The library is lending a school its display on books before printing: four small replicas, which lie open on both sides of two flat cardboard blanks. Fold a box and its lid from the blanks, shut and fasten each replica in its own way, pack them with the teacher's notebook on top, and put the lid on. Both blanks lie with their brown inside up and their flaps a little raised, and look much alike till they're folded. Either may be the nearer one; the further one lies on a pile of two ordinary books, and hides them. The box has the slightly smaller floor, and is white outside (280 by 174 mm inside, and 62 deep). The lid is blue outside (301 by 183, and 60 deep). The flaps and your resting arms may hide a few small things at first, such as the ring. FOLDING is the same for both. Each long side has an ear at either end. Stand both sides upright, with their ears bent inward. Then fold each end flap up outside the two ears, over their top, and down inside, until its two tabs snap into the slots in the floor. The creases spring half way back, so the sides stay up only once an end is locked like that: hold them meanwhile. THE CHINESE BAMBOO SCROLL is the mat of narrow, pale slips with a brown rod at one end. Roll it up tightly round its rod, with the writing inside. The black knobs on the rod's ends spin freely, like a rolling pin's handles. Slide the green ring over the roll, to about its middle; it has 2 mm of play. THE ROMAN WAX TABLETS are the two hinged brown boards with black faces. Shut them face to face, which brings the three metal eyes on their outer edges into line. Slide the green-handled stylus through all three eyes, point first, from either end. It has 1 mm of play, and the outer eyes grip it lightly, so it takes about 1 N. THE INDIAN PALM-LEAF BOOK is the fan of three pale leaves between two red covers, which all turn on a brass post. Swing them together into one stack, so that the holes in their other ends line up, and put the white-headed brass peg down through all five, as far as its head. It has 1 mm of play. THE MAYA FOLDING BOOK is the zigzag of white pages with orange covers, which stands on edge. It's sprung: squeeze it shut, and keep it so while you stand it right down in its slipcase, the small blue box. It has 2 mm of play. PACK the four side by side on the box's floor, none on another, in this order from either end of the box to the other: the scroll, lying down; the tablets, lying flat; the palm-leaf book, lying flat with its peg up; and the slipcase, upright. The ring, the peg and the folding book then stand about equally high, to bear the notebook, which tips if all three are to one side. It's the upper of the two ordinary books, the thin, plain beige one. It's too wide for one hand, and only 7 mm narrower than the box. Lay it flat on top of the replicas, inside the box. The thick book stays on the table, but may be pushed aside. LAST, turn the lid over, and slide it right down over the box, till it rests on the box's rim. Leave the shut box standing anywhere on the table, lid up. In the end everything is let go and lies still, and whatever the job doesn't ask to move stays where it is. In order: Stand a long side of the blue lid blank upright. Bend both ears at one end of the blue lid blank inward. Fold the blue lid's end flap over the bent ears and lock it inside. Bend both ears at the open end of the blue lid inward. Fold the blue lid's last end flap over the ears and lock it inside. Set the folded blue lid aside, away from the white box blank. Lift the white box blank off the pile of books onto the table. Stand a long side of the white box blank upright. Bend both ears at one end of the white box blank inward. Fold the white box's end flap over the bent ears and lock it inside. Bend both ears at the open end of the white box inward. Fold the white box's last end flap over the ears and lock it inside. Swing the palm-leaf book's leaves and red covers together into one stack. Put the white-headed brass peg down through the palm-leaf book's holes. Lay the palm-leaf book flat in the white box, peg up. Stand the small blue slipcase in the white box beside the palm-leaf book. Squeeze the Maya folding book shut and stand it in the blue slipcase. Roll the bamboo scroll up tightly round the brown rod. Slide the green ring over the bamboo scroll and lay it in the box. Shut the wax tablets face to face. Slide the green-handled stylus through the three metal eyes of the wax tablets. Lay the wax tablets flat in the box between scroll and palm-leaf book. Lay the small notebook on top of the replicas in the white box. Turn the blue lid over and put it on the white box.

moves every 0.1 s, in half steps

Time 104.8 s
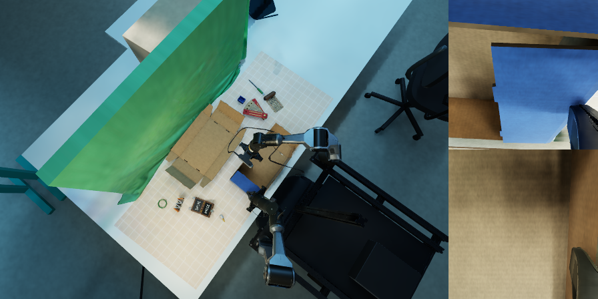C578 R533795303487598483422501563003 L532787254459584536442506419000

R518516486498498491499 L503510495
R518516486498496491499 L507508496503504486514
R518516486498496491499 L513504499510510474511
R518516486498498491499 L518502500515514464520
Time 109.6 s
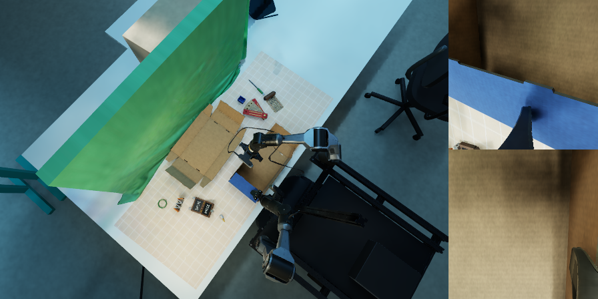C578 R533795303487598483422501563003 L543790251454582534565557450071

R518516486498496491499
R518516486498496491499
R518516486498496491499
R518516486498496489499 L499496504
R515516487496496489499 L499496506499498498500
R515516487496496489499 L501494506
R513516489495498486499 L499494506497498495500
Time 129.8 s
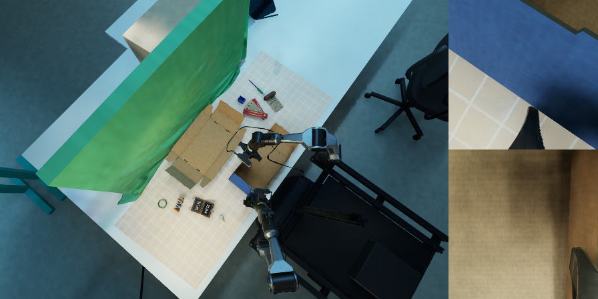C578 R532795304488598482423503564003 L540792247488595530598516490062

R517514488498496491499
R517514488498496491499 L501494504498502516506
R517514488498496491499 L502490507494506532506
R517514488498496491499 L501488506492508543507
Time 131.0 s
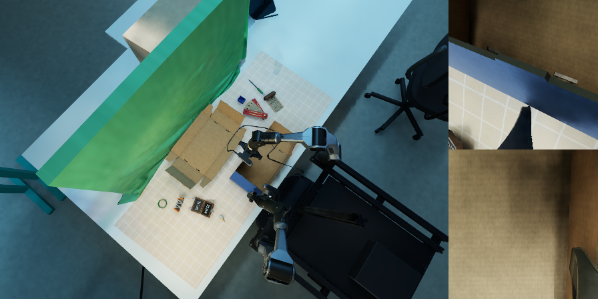C578 R532795306489598483421502561003 L540791249459588523578547459071

R514514475496502491499 L520500538480558506495
R515514473496502491499 L520500536485548501500
R514514468494504490499 L521504532487538495500
R514514466494504490499 L518512521486528490500
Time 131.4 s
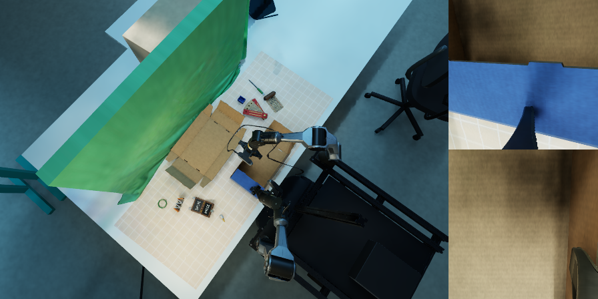C578 R532795307489598483420501560003 L544790255467590527566543438067

R514514466494504490499 L499522494477516492500
R514514466494504490499 L491524479476508496500
R514514466494504490499 L490520475482504500500
R514514466494504490499 L488516474485500503500
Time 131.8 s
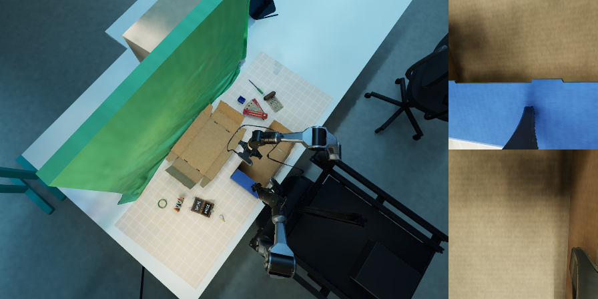C578 R532795307489598483420501560003 L545791257473593525564537432067

R514514466494504490499 L488516472487498503500
R514514466494504490499 L488516472486498505500
R514514466494504490499 L486516472486498505500
R514514466494504490499 L488514474488498505500
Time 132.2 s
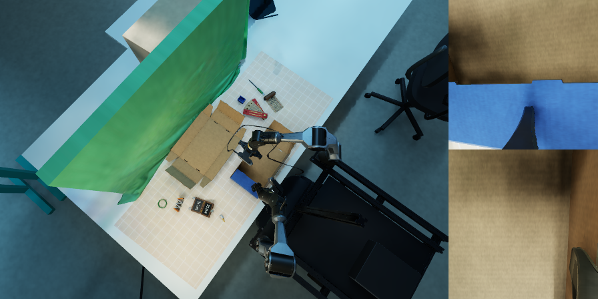C578 R532795307489598484420501561003 L545792257473593524563536431067

R514514466494504490499 L487512476489498504500
R514514466494504490499 L489510477491496504500
R514514466494504490499 L491508479491498502500
R516514469494502490499 L494506484493498502500
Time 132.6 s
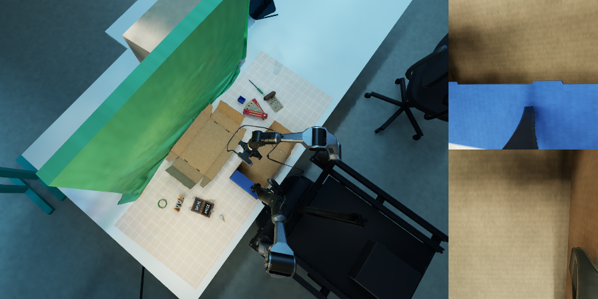C578 R532795306489598483421501561003 L544793256473594522564535431067

R515514471494502490499 L495504488
R515514471494502490499 L498502493
R515514473494500490499 L499502496
R515514471494500490499 L502500499
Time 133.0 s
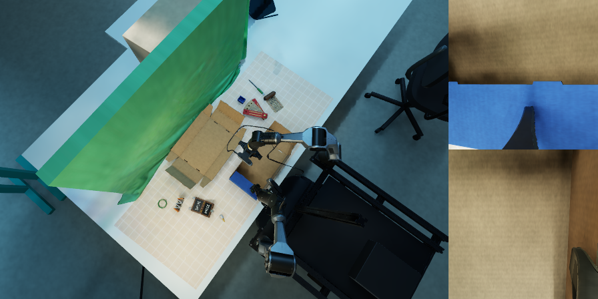C578 R532795306489598483421501561003 L543793255472594520563534431067

R515514471494500490499
R517514473494500490499
R515514473494500490499
R515514471494500490499
R515514473494500490499
R517514473494502490499
R515514473494500490499 L503500497492504498510
R515514471494500490499 L506502493485508494510
R515514473494500490499 L504500491482522500511
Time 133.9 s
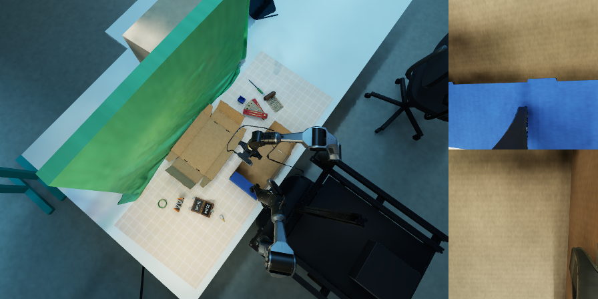C578 R532795306489598483421501561003 L543793253473595516561530427077

R517514473494500490499 L501498494482532506506
R515514473494500490499 L497498495485540511506
R515514473494502490499 L493498496486544515500
R515514473494502490499 L490498500490548518500
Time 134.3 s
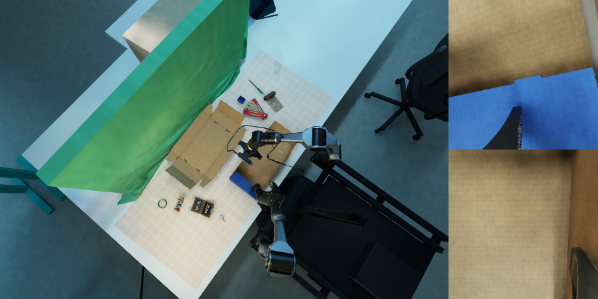C578 R532795306489598483421501561003 L542794251470595513545525414084

R515514473494500490499 L487498501491550519500
R517514473494500490499 L485498501493552519500
R515514473494500490499 L485498503496552518500
R517514473494500490499 L486496507496552516500
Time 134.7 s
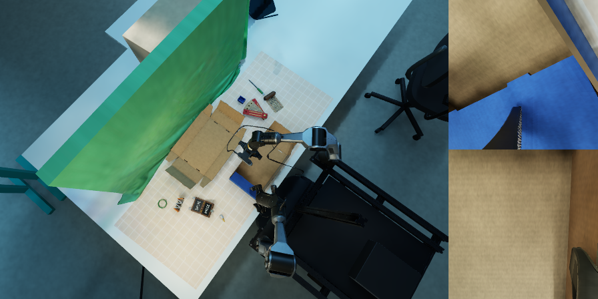C578 R532795306489598483421501561003 L540794250465592516518523404084

R517514473494502490499 L485496511494552515500
R515514473494502490499 L486494517492552515489
R515514473494500490499 L487494521491552512489
R517514473494500490499 L488494524491552512488
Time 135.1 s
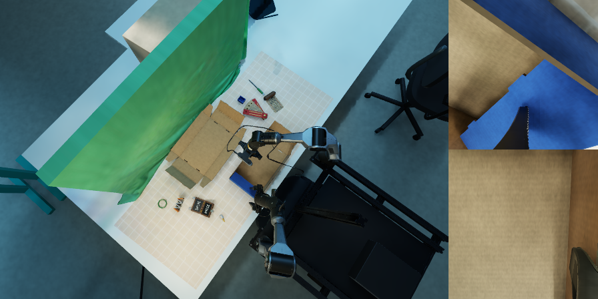C578 R532795306489598483421501561003 L537794251462590520491517402073

R517514473494500490499 L489494522489552512493
R517514473494500490499 L491496522491552512486
R515514473494502490499 L492500525491552512488
R517514473494502490499 L492504523489552512486
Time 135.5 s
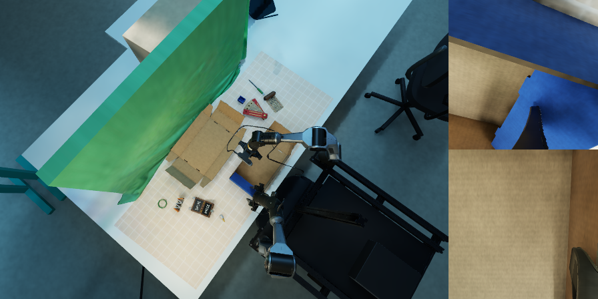C578 R532795306489598483421501561003 L536794253462589524467512406059

R517514473494500490499 L493506519488552514492
R515514473494500490499 L494506517489550512489
R515514473494500490499 L495506513489548512492
R517514473494502490499 L496508509492532506480
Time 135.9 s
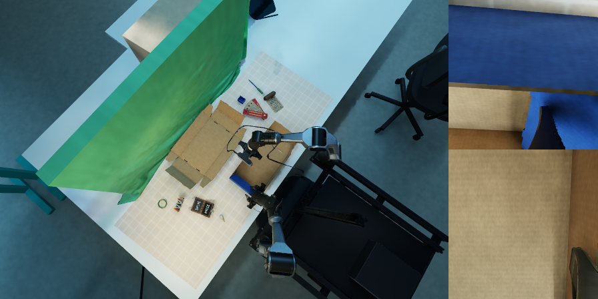C578 R532795306489598483421501562003 L535794256464589529442503418041

R517514473494502490499 L496512501495518505483
R517514473494500490499 L493514496497508503475
R516514475494500490499 L493512496498506501483
R516514475496500491499 L496508501500504500491
